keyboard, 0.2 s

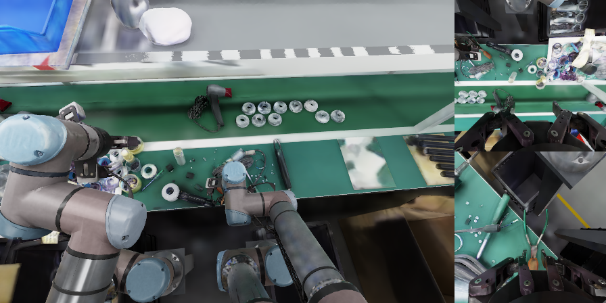R 53 930 213, 0 100 0, -63 0 -78, 36. L -300 561 276, -7 90 44, -100 -3 -9, 87. Camera 968, 4 91 42, 100 -5 0

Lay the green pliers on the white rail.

R> f6 x1
